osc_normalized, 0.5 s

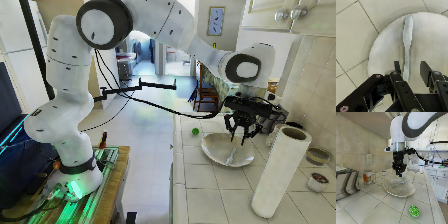R 620 20 95, -9 -12 -99, -84 54 1, 35. Camera 341 -504 490, 1 89 -46, 100 -1 1

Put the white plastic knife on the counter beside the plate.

[-0.014, -0.001, -0.078, 0.000, 0.000, 0.000, 0.20]
